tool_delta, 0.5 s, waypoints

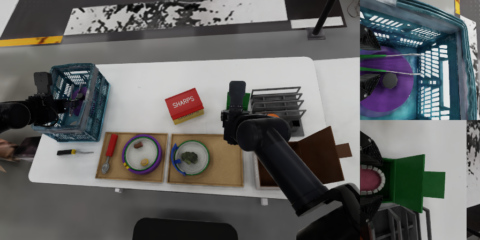R 91 811 382, 13 83 54, 98 -5 -17, 49. L -616 781 478, -14 80 58, 99 14 5, 40. Camera 858, -15 90 41, 99 16 0

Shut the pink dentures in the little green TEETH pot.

R500500504500500500515 L500500500500500500499
